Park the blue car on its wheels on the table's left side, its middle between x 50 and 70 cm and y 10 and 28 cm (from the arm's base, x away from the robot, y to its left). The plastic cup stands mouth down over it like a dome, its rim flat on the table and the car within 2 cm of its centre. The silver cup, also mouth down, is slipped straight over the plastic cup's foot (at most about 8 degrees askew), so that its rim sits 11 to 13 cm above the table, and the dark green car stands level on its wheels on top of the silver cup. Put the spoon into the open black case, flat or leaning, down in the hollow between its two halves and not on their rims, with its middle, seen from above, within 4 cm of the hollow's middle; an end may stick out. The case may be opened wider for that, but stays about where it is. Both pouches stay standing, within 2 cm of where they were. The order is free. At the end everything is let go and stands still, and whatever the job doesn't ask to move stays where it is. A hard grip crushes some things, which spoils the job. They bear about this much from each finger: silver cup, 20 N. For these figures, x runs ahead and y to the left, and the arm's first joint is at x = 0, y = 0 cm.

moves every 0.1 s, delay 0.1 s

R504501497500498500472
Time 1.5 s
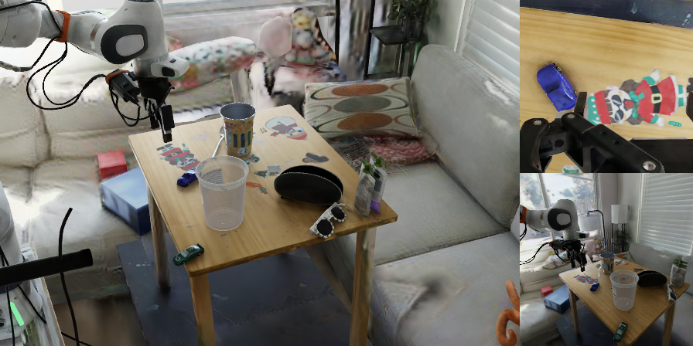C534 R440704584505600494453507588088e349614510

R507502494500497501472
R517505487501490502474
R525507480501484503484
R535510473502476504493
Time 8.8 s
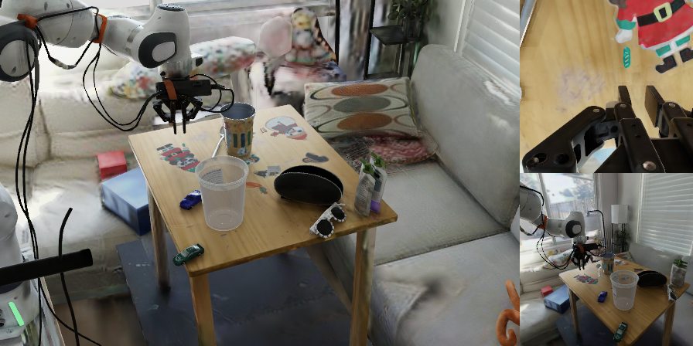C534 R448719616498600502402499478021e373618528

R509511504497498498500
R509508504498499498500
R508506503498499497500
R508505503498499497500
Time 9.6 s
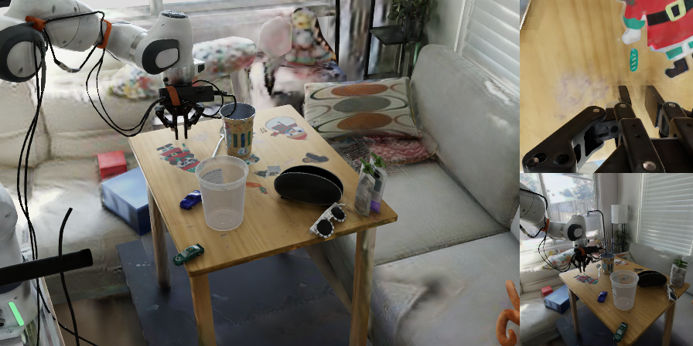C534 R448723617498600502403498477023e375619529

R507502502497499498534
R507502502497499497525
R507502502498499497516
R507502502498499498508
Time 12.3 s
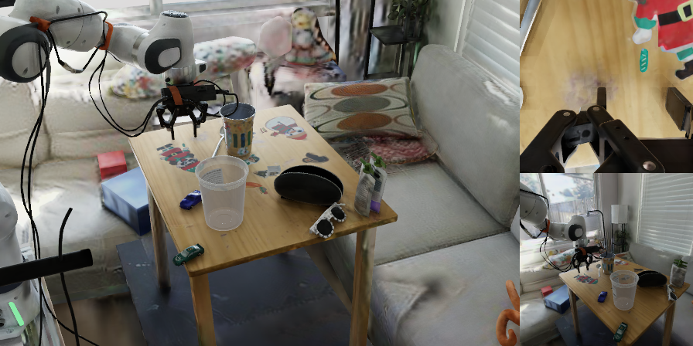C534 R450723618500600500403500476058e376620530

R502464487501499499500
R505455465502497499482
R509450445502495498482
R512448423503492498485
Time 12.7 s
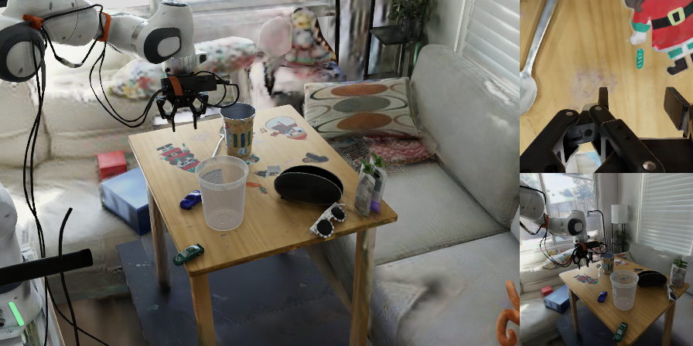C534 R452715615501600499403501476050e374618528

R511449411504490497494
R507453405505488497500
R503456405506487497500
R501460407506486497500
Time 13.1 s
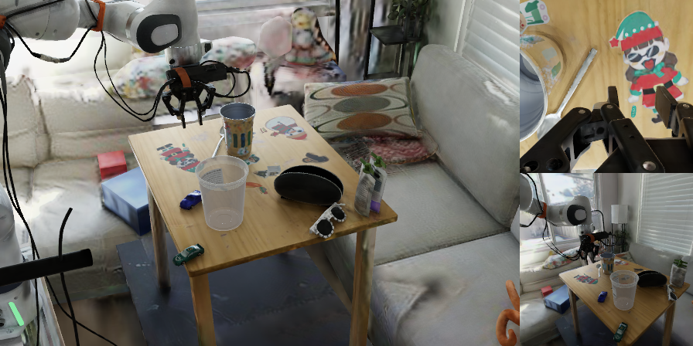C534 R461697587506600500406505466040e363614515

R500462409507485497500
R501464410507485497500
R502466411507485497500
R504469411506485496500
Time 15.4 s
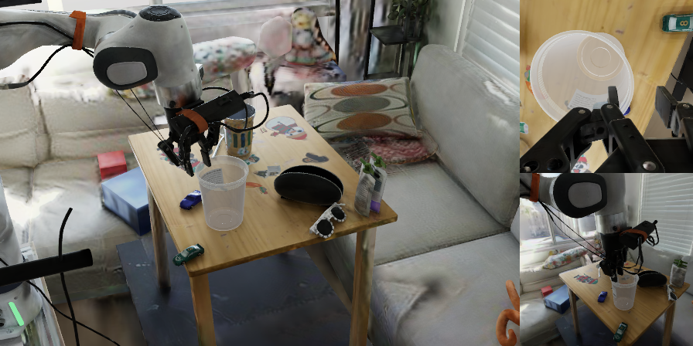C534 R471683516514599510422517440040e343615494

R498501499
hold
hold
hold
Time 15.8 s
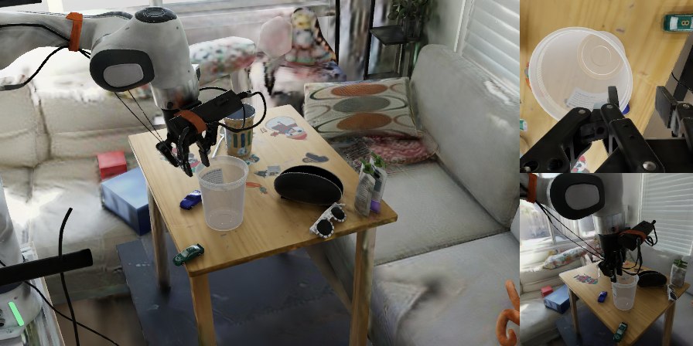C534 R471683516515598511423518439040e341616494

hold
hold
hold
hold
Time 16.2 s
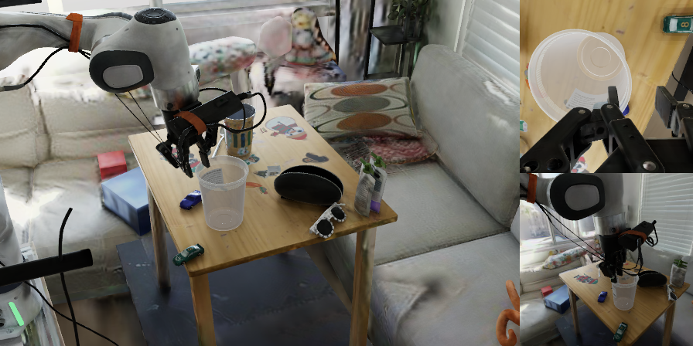C534 R471684516515598511423518439040e341616494

R500500502
R500500503
R500505504
R501510505
R503521507
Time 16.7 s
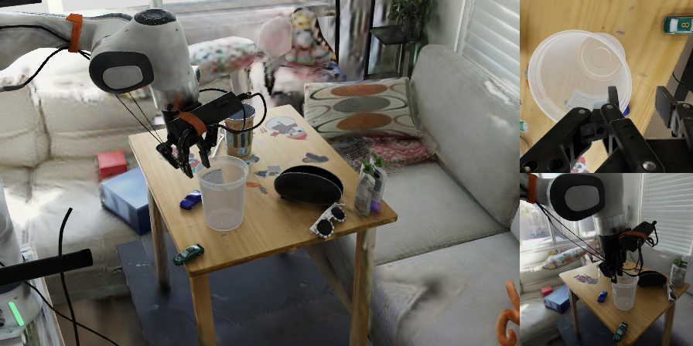C534 R471684516515598511423519439040e341616494

R504531508
R505533508
R506532507
R506524506
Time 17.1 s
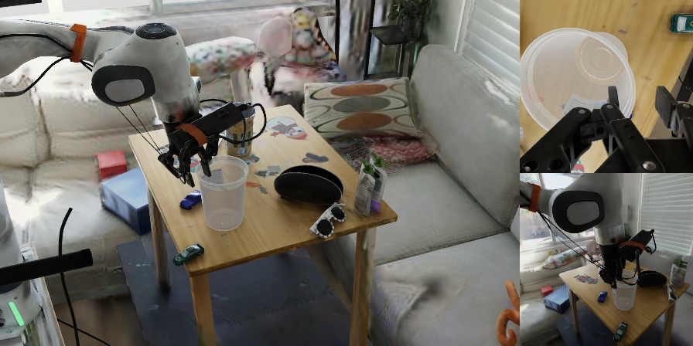C534 R471692517516598512423520439040e342616494

R506518505
R505510504
R504505504
R504502504500500501460
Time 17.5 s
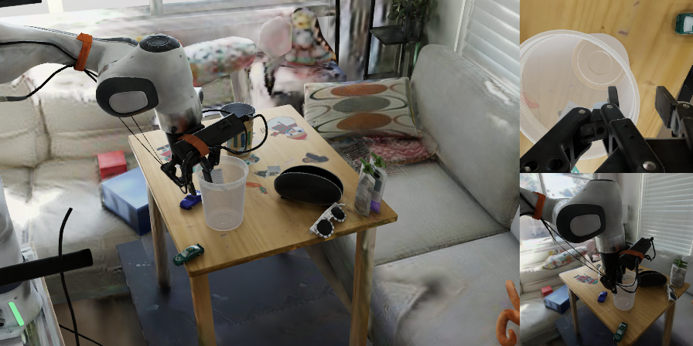C534 R472697518516598511423519439040e343615495

R504501503500500501460
R504501503500500501463
R504501503500500501472
R504501503500500501481
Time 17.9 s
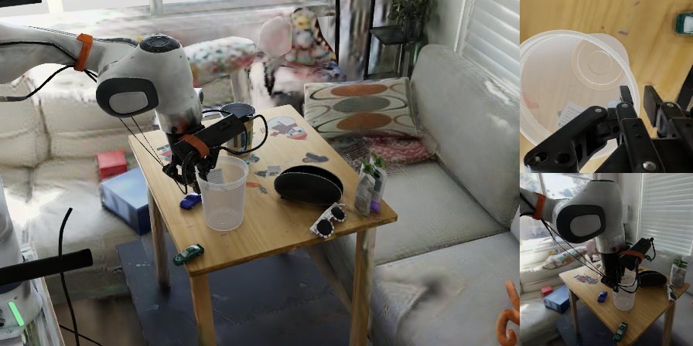C534 R472697518516598511423519439014e343615495

R504501503500500501491
R503502503500500501494
R503502503500500501494
R503502503500500501495
R503502503
R503502503
R502502502
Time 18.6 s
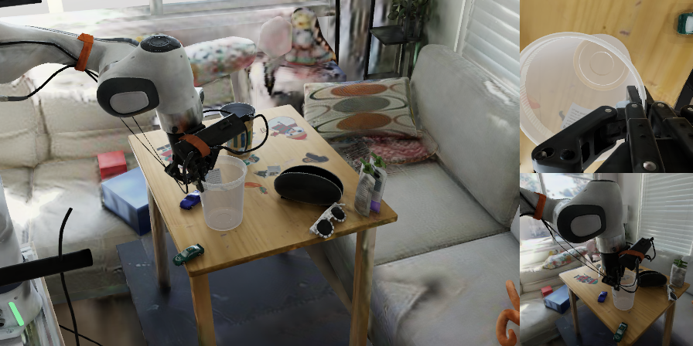C534 R472697518516598511423519439006e344615495

R501502501
hold
hold
hold
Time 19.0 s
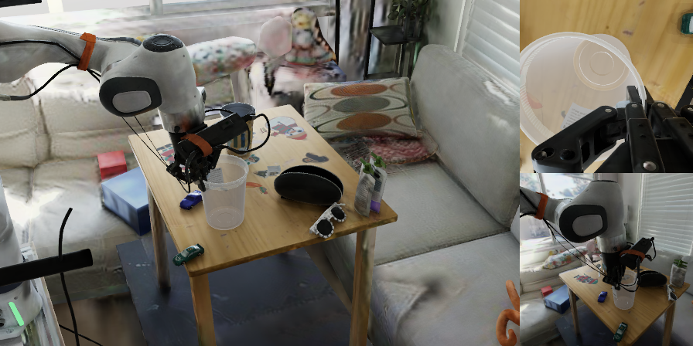C534 R473697519515598512423519439006e345615495

R499502499
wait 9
R499497500
R499493500
R499482504
R499471509501500500495
R500458528502500498495
R502447545503501496495
R502441565503501494495
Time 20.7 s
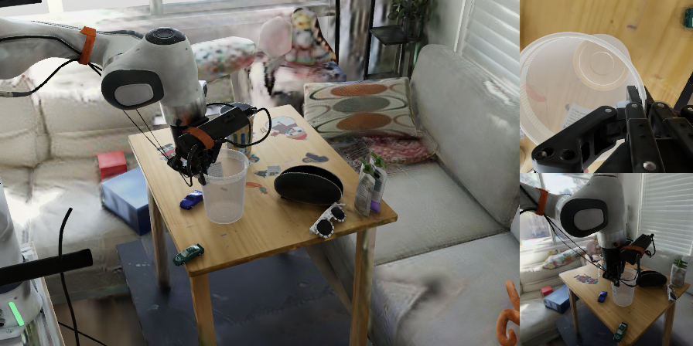C534 R474691524515598513423520439006e345615495

R500439577504501493495
R500441583505501493495
R500444584505502493495
R502447583505502493495
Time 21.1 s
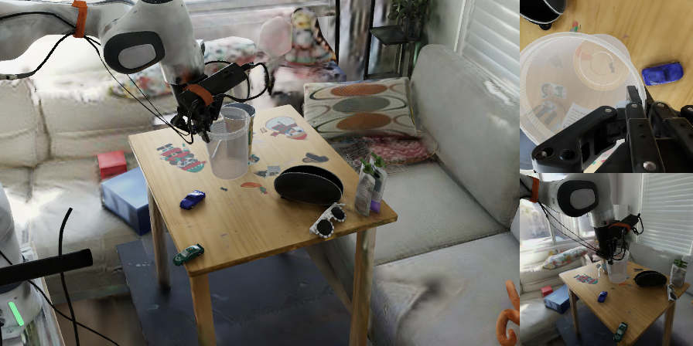C534 R474677549521596518425528439006e347614497

R504449584505502493495
R506453584505502493495
R508456584505502492495
R509467575505502493495
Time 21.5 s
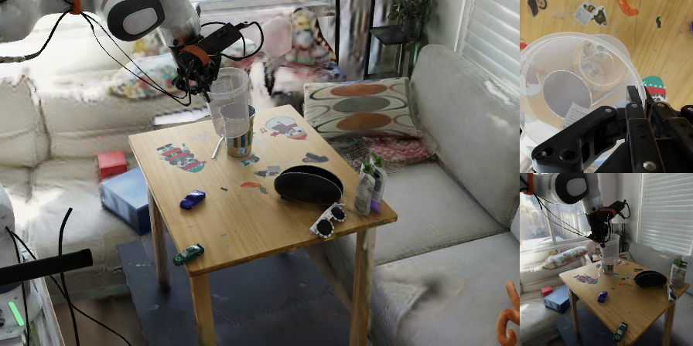C534 R474667571526594521427533440006e350614501

R509477566504502494495
R508488545503502495495
R507495528503502496495
R506493513502502496495
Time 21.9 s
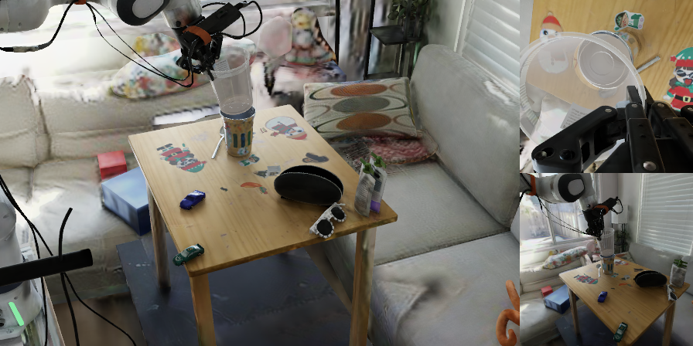C534 R475665591529593524428537441006e356613507

R504489505502502497495
R501485502502502497495
R500483501502502496495
R500483501502502496495
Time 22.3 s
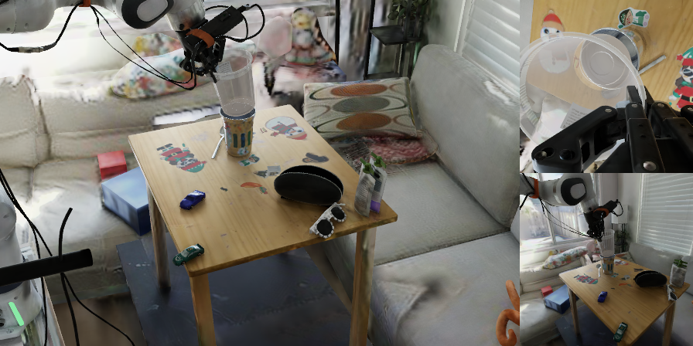C534 R476667591529593524428537442006e357613509

R500483501502502496495
R500483501502502496495
R500483501502502497495
R498485500501501497495
R498487499
R497489499
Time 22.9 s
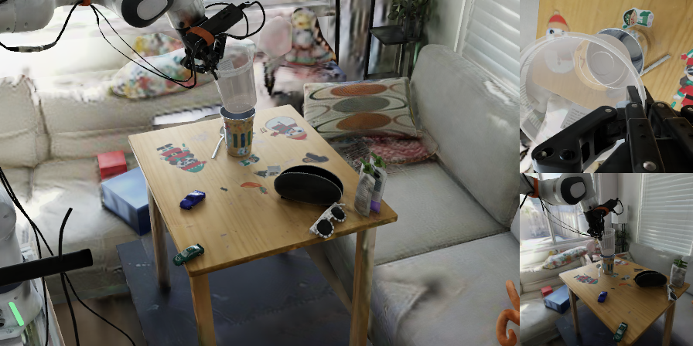C534 R477665592530592525428539443006e357613509

R497489499
R497489499
R497489499
R497489499
R497489499
R497490498
R498493497
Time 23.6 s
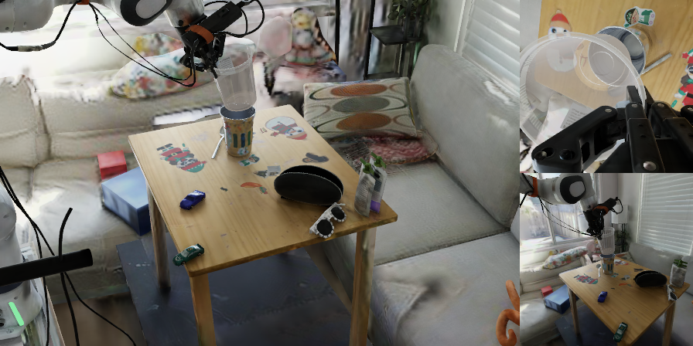C534 R476664592531592525428540443006e357613508

R500497496
R501500496
R501502496
R501502497
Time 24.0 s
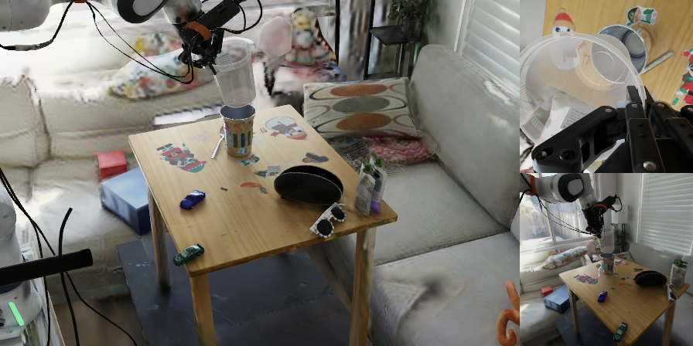C534 R476662592532591526428541443006e356613508

R501502497
R500502497
R500502497
R500502497
R500502497
R500502497
R500502498
R500502498
R500502498
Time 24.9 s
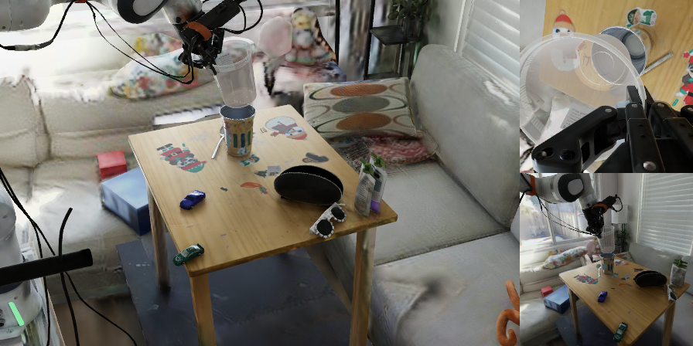C534 R476662592532591525428541443006e356613508

R500502498
R500509498500500501495
R501516498
R501521499
R501522500
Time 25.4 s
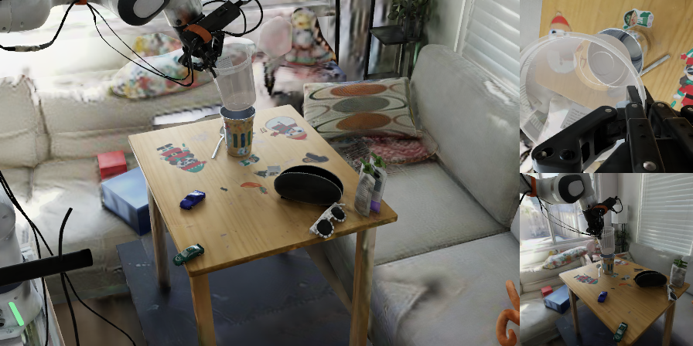C534 R476665591531592524428540443006e356613508

R499516499500500501495
R497509498500500502495
R497502497499500503495
R495499497499500504495
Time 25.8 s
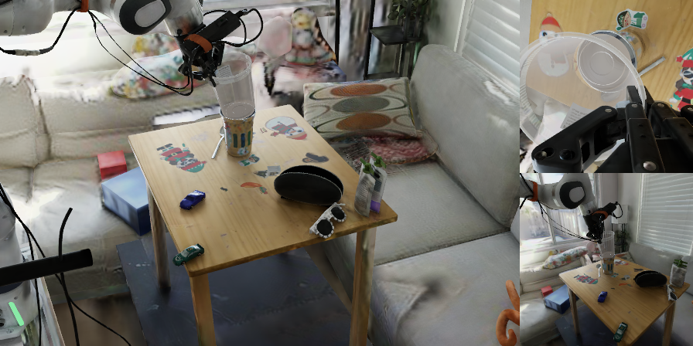C534 R475670591530592524427538443006e356613508

R499498500496500507495
R503496504494500510495
R510494508492500511495
R516495513492500512495
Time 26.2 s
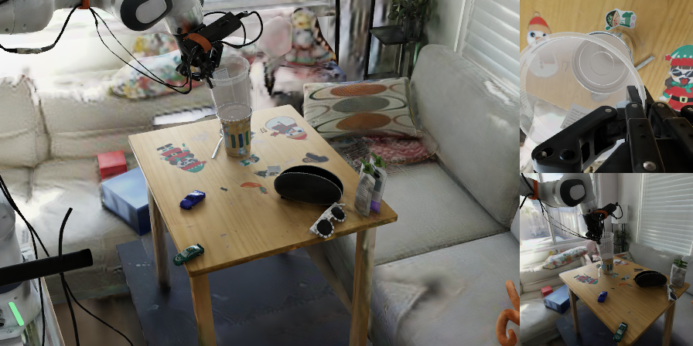C534 R474670589525595520425532442006e358614509

R520498516492500511495
R521501517493500510495
R518504514495499507495
R513507511497499505495
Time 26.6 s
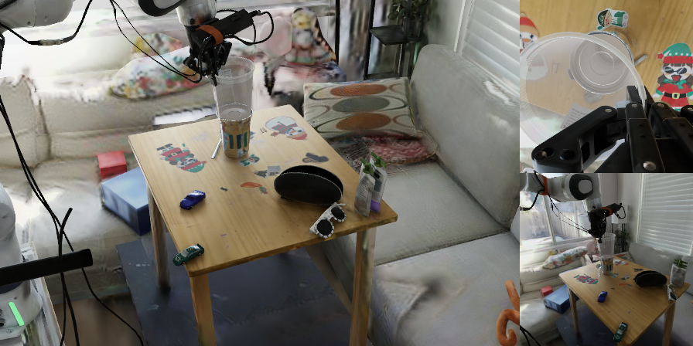C534 R477669591516598513422521440006e366614515

R508508507498499503495
R505508505498499503495
R502507503
R502507503
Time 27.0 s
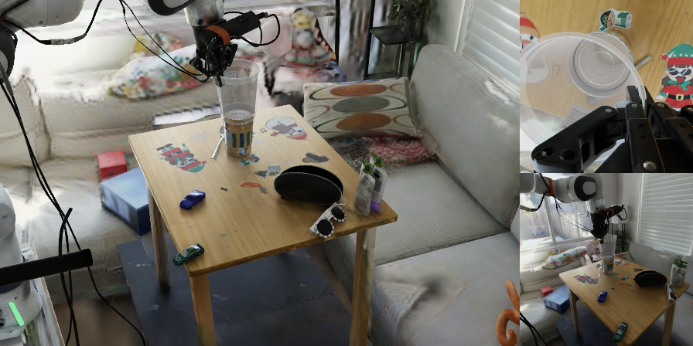C534 R479671593514598512422519440006e370616518

R502507503
R502507503
R502507503
R502507503
R502507503
R501507502
R501507502
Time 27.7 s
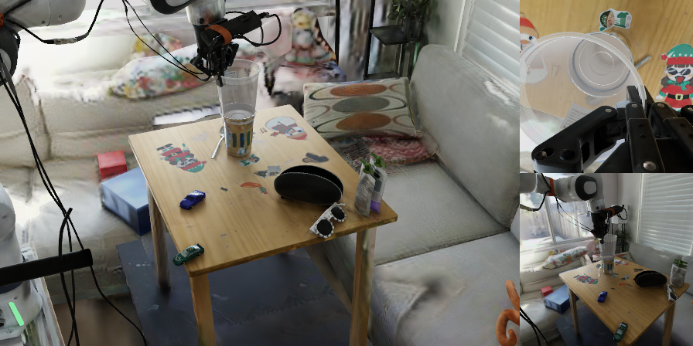C534 R479671593513599511422517440006e371616519

R500507501
R500507501
R499507501
R499507501
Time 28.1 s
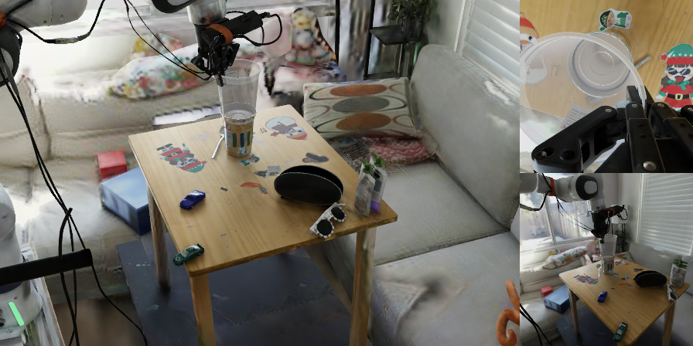C534 R480671594513599511422517440006e372616520

R501510501
R502512501499499502495
R502513500499497502495
R503513499499494502495
R503514498499492502495
R503515497499491502495
R501514499499497502495
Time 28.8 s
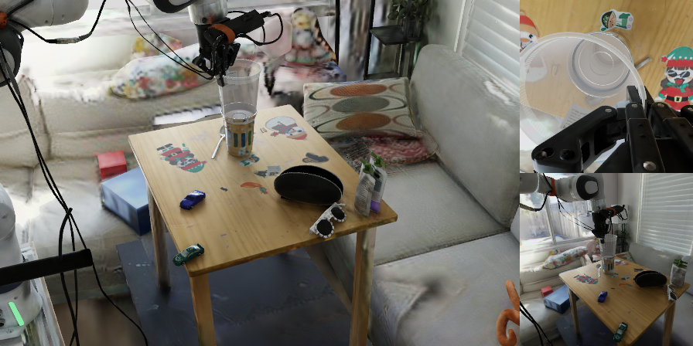C534 R480671593513599511424517437006e372616520

R499514501500504502495
R497514503500509502495
R496514504500513502495
R496514503500509502495
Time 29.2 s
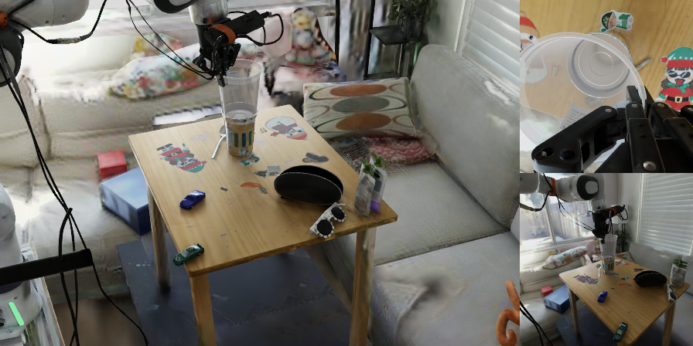C534 R480671594513599511421516441006e372616520

R497515502500504501495
R498515501
R498515501
R498515501
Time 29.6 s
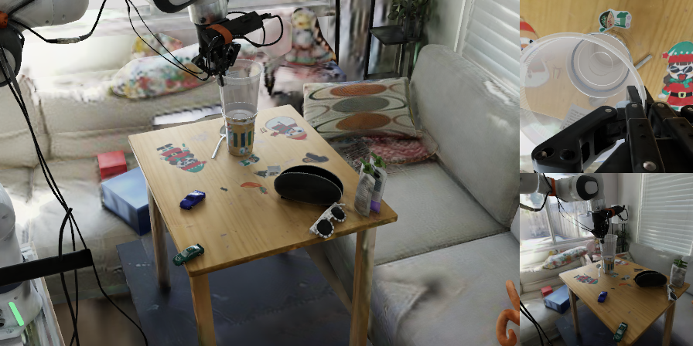C534 R480671594513599511419516443006e372616520

R498515501
R498515501
R498514501
R498514500
R498515500
R498514501
R498514501
R498514501
R498514500
R498514500
R498508500500501499495
R498502499501501498495
R498502499501501498525
R498502499501501498525
R498502499501501498523
R499498500502501497514
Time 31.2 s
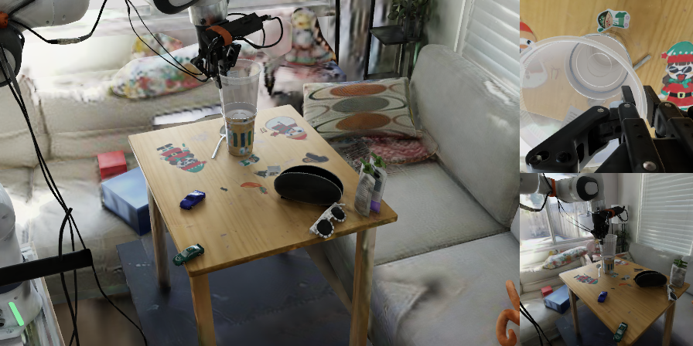C534 R480672594512599510419516443020e372616520

R499496500502500497506
R497494500
R496494499
R496494499
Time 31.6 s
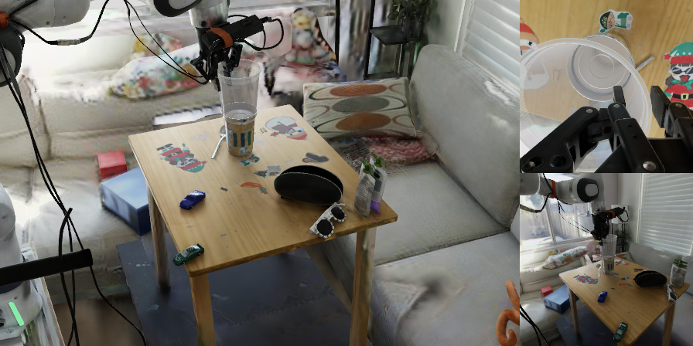C534 R480673594513599511419517444030e372616520

R496494499
R496494499
R496494499
R496495499
R496490498
R496487497
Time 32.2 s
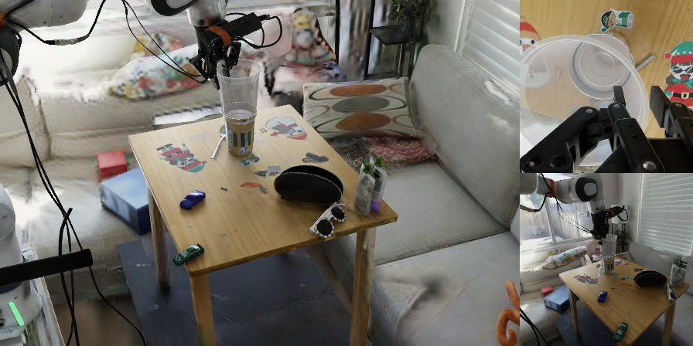C534 R479671594514598512420519444030e371616519

R496477495500501500500
R495469493
R491474479499507503530
R489481467499511504530
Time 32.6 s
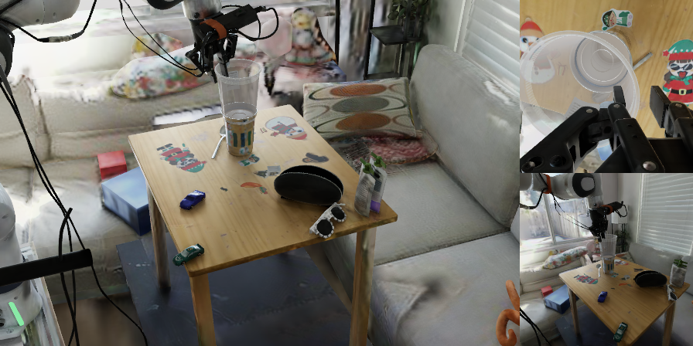C534 R478666593516598513419520444031e368615517

R486498449499520507527
R483513436500526508519
R480526428500533510510
R477533426500537510500
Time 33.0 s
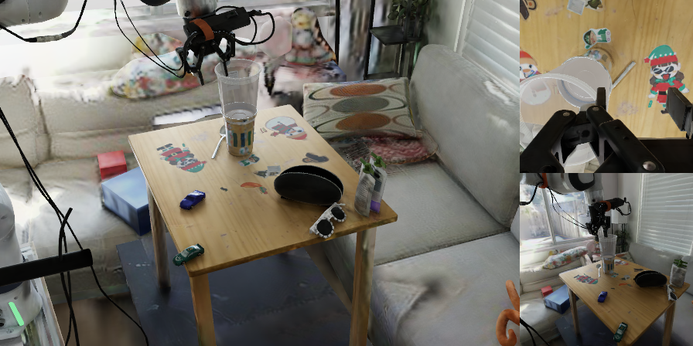C534 R475665577513599510407516465060e363614512

R476539430500539510500
R476543436499541509500
R479551444499541508500
R483557451499541506500
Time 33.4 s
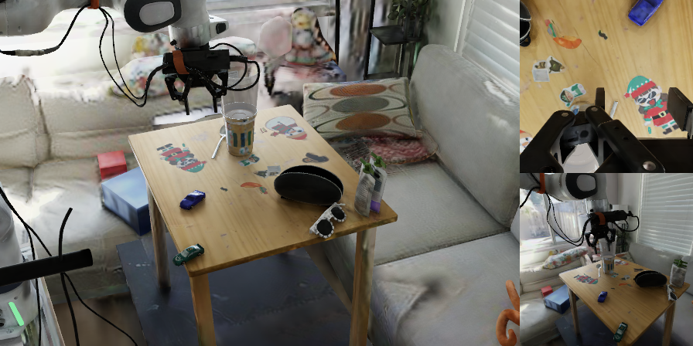C534 R469676559506600505400506500060e356613506

R488565461498540505500
R491569468498538505500
R494565479498531504500
R497559486498526503500
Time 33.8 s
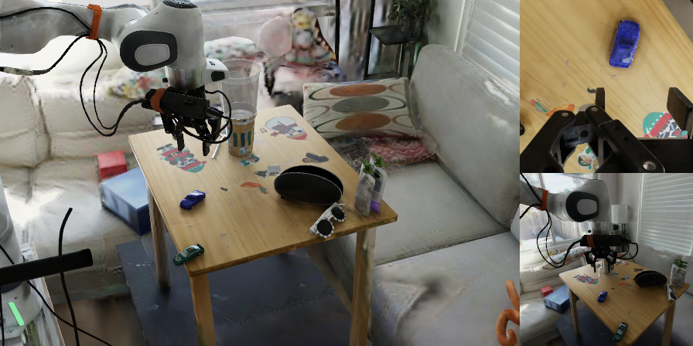C534 R464695547502600502408501539060e352613504

R501543492498518501500
R504530496498512501500
R506515498498507500500
R508505499499504500500
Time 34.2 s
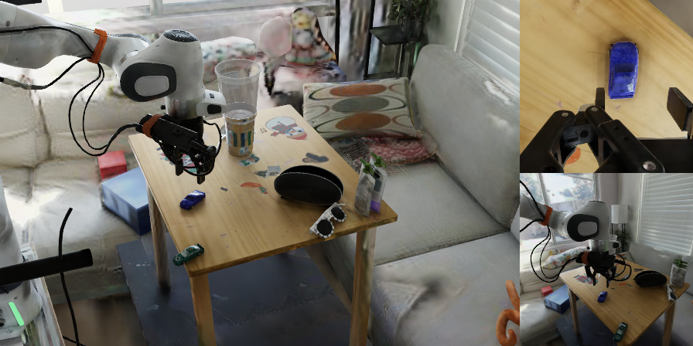C534 R462710545500600501417499555060e353613505

R508500499
R509498498
R508498498
R508498498
R508498499
R508498499
R508498499
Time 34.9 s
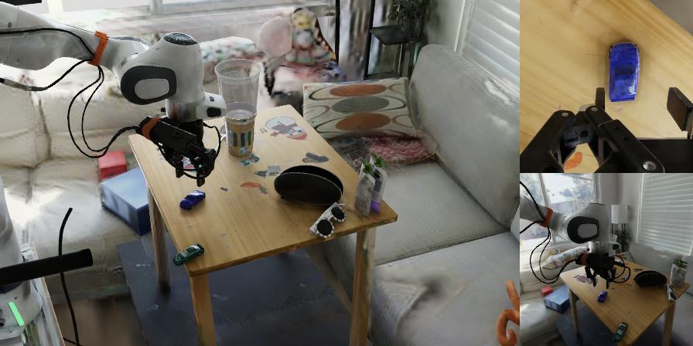C534 R462710545500600501417500556060e353613505

R507498499
R507499500
R506499501
R504499501
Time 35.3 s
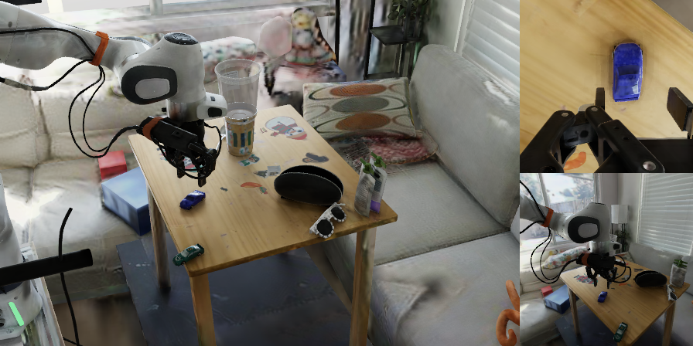C534 R463710544500600500418500557060e353613506

R504499501
R503499501
R503499501
R503499501
R503499501
R503499501
R503499501
R502499501
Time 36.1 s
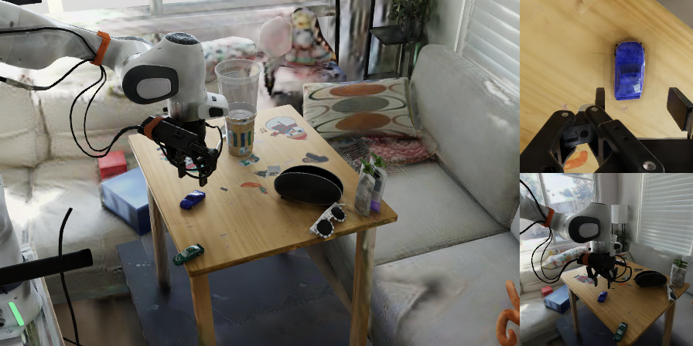C534 R464710544500600500418500557060e354613506

hold
hold
hold
hold
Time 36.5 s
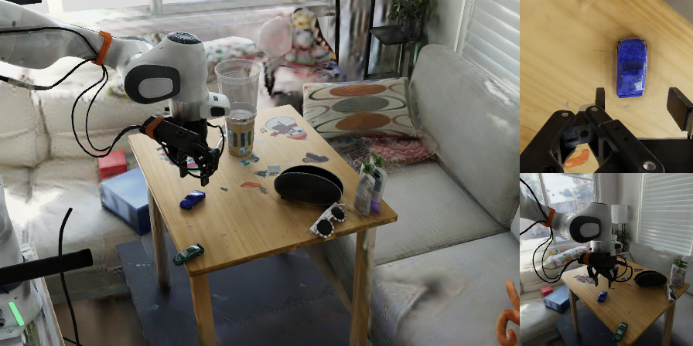C534 R464710544500600500418500557060e355613506

R498500500
R498500500
R498500499
R498500499
R498500499
R496505499
R495510498
R493522496500499501500
R491533495
R493536496500498499500
R495534497
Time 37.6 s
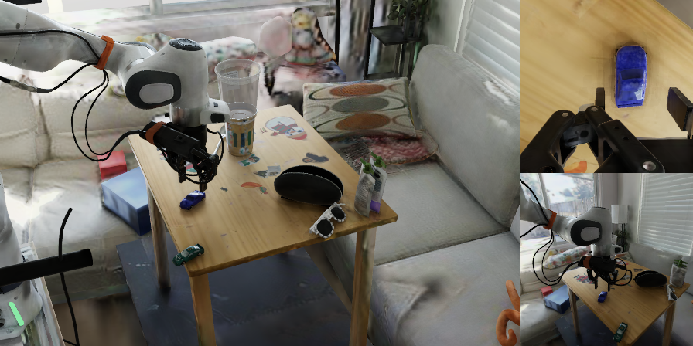C534 R463715544498600499418499557060e356613507

R497526498501498498500
R499520498501498498500
R500512498501498498500
R500507498501498498500
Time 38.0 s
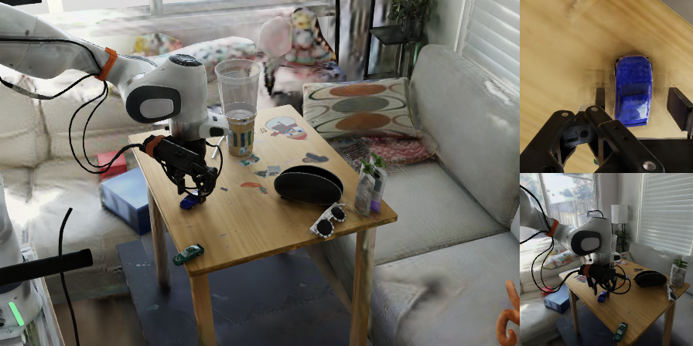C534 R462722543498600499418499557060e358613508

R500504498501498498461
R500503498501498498461
R500503499501498498464
R499503498501498498473
